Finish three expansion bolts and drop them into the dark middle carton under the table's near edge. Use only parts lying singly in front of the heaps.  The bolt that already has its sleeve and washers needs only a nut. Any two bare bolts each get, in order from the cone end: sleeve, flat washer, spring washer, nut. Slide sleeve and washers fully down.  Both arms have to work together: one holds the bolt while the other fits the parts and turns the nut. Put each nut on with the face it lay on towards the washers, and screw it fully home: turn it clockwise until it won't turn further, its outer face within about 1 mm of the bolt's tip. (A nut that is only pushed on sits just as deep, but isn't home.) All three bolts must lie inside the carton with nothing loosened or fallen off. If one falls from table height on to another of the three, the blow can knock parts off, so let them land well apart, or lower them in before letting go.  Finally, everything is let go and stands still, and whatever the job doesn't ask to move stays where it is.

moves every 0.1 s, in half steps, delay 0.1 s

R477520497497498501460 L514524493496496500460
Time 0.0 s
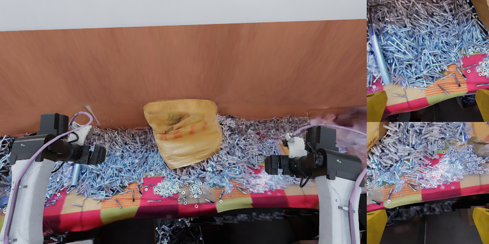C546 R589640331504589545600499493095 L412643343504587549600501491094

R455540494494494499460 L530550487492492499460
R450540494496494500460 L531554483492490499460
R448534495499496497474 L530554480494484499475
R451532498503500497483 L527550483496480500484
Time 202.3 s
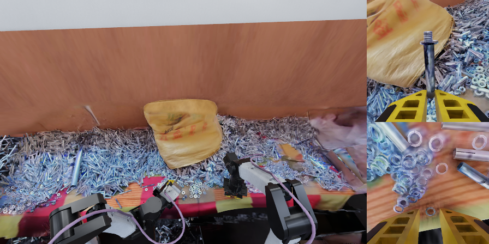C546 R559714334505599490597493477022 L492690339547519586577539450007

R500508500
R500508500
R500506500
R500506500
hold
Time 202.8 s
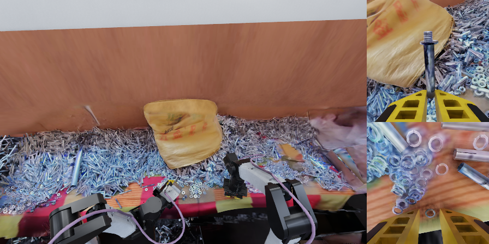C546 R559715334504599491597493477022 L492690339547519586577539450007

hold
hold
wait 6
R502502501499500502486
R502502501499500502486
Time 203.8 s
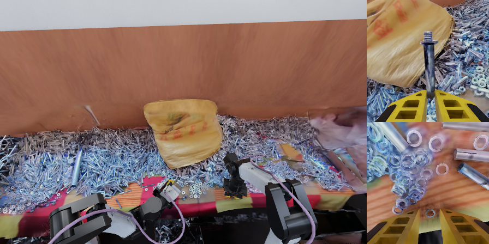C546 R560715334504599491597494477018 L492690339547519586577539450007

R500502500499500502493
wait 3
R499498502
R498494504
R498492504
R498488504
R498488504499500502490
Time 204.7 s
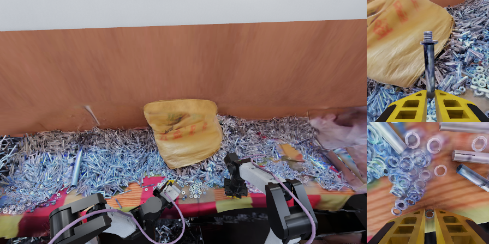C546 R560715334504599491597494477010 L492690339547519586577539450007

R498488504499500502490
R498488504499500502491
R498488504
R498488504
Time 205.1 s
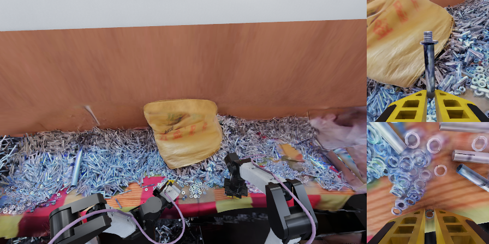C546 R560715334503599490597495477010 L492690339547519586577539450007

R498490504
R499494502
hold
hold
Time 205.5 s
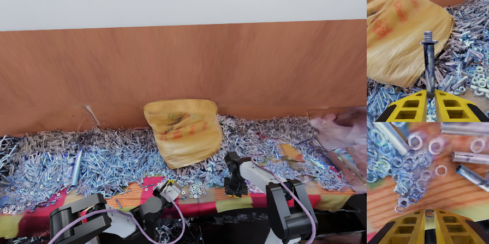C546 R560713334503599490597495477010 L492690339547519586577539450007

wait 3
R501490503
R501482503
R500452500503496503491
R501426498502494505491
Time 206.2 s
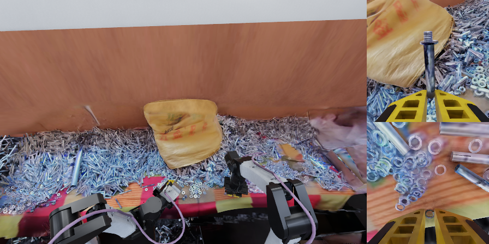C546 R560712335503599490597495477010 L492690339547519586577539450007

R499388497506488511491
R499360497508484517491
R484360491507480520491
R468372484501476522491
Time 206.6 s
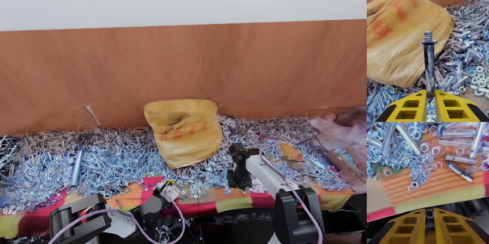C546 R560696338498600495598501481010 L492690339547519586577539450007

R441412481498476521491
R423440482496478520491
R418462484497480518491
R412472493497482518491
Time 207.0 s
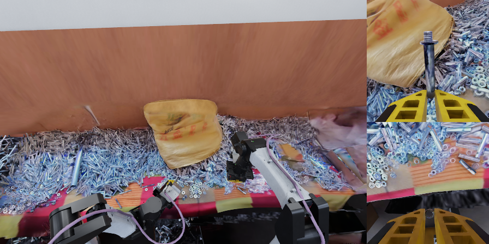C546 R552681338488599497599511492010 L492690339547519586577539450007

R410480503497486516491
R405482507499486517491
R403482508501488518491
R403480508501490518491
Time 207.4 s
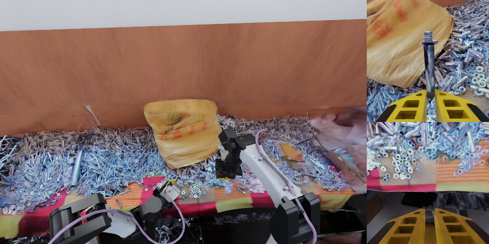C546 R539677339481598495598519503010 L492690339547519586577539450007

R404478511501490518491
R404478511501490518491
R402480510501490518491
R403480508499490517491
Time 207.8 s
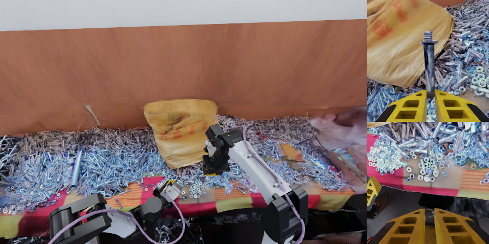C546 R525674342474597496596526511010 L492690339547519586577539450007

R405484507500490520491
R413488504498490519491
R424490500499492517491
R436492503501494513491
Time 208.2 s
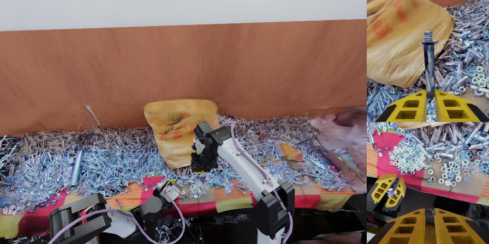C546 R512671343468594494593533517010 L492690339547519586577539450007

R444498498501494513491
R452502495503494514491
R457506495503494514491
R459508495503494514491
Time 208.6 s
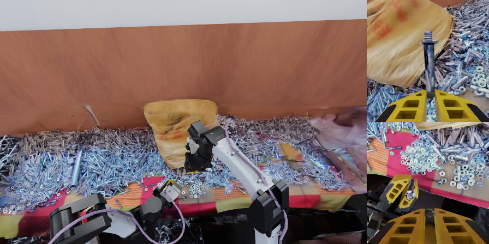C546 R506671342464593493591537521010 L492690339547519586577539450007

R461508494503494512491
R467504497503496512491
R467504495503496512491
R470506494503494512491
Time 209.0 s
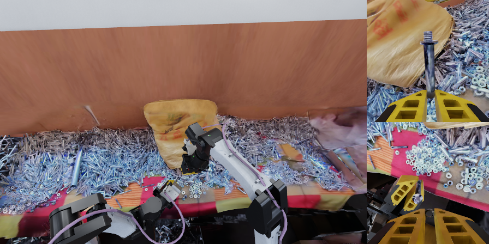C546 R503672341461592492589540523010 L492690339547519586577539450007

R471504492504494511491
R475500493504496511491
R478494495505496509491
R482492497505498509491
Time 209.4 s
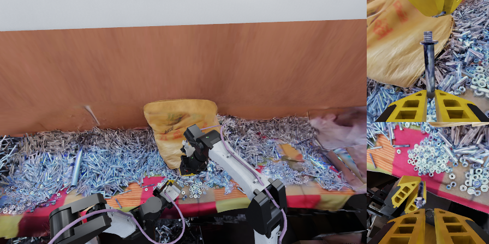C546 R501674341460591491588541524010 L492690339547519586577539450007

R485490496505498509491
R485490496505498509491
R485490496505498509491
R486486496506498507491
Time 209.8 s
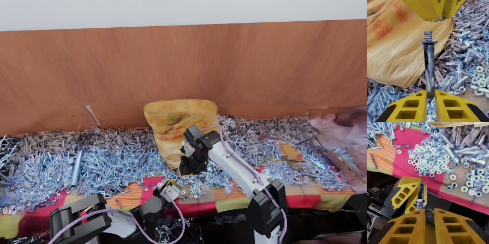C546 R501675341459591491587542524010 L492690339547519586577539450007

R490484498504498506491
R496488500
R499494502
R499498502
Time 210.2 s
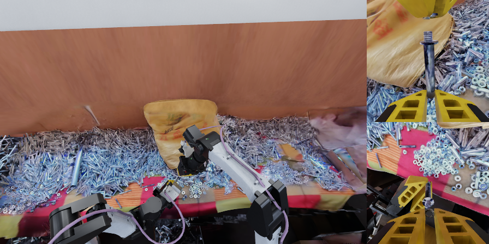C546 R499673340456590492586544526010 L492690339547519586577539450007

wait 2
R497504501
R495510502
R493514501
R492518499
R491524496
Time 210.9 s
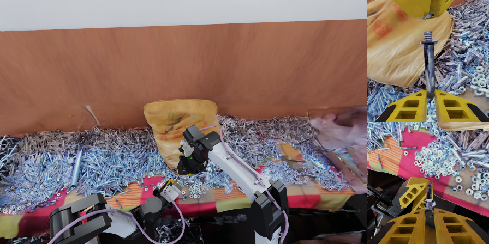C546 R498673341456589493585545526010 L492690339547519586577539450007

R493522495
R496518498
R498514499
R501514498
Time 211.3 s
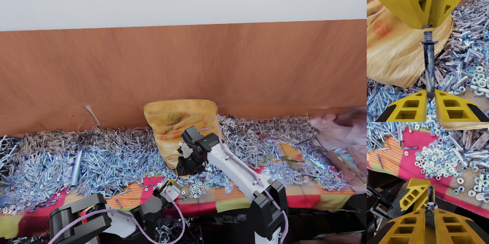C546 R497674340455589493585545526010 L492690339547519586577539450007

R501514498
R501514498
R501512498
R501510498
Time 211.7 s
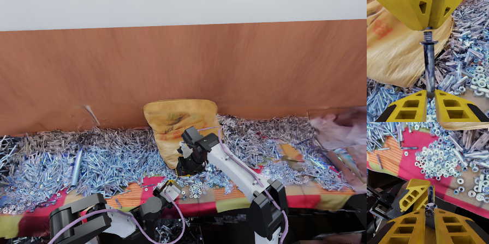C546 R497675340455589492585545526010 L492690339547519586577539450007

R501510498
R502508501
R502506501
R502506501
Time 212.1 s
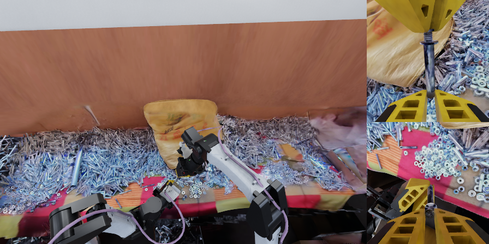C546 R497675340456589492586545526010 L492691339547519586577540450007

R502506501
R502506501
R500506500
R502506501
R500504500
R500504500
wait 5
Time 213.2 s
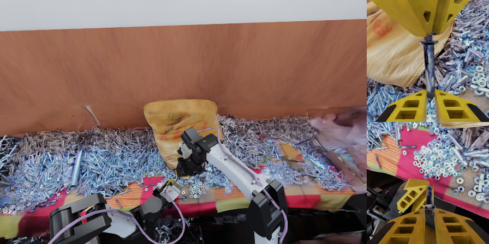C546 R497676340456590492586544526010 L492691339547519586577540450007

hold
R500502500
R498504499
R498504499
R498504499
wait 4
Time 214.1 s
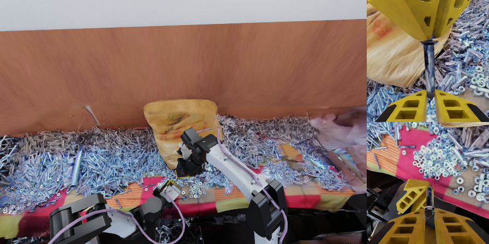C546 R497676340456590492586544526010 L492691339547519586577539449008

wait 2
R500500500500500500514
R500500500500500500513
R499500502500500500511
R499498502
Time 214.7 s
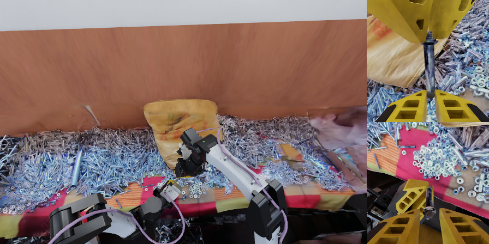C546 R497677340456590492586544526021 L492690339547519586577539449008

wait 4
R506486502
R512474503
R527470492500508496500 L486500512499494502493
R543470481497514492500 L473502523499488502493
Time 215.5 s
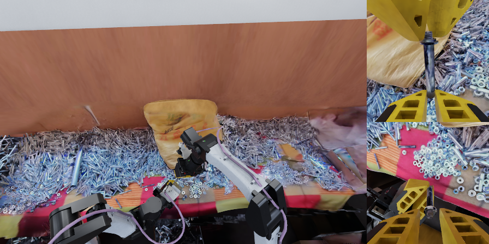C546 R497676340457590492586544526021 L492690339547519586577539450007

R551492467491526485500 L451502542499480502493
R555506458489536480500 L436502553499476502493
R540532463489538480500 L440500548499478502493
R520552474492538479500 L450502540499482502493
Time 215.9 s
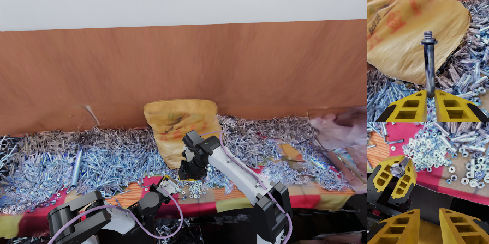C546 R503678336463592491591538514021 L485690346538519590581539457007

R501556483494534484500 L465502526499488502493
R489560489497534486500 L473502517499490502493
R489566495497536486500 L479502513499492502493
R490568498497534486500 L485502509
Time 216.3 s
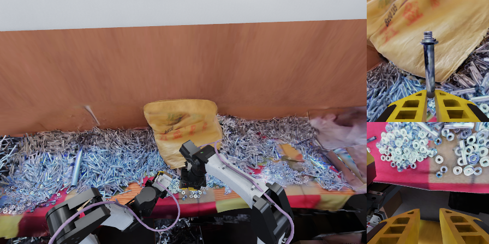C546 R504688331472595490596528497021 L479690351532519593584539463008

R491574501494534484500 L485502511499494502493
R493574501494534482500 L485502509
R496568500494532484500 L488502508
R500544500497524488500 L491502507
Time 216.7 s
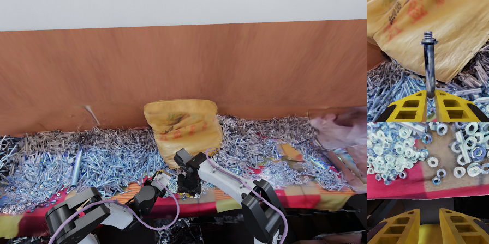C546 R502699330478597489596520482021 L477690352530519594585539465008

R504536502497522488500 L494502504499498502493
R506532502497522488500 L494500504
R508534501495522487500 L497502503
R506532501495520487500 L497502503
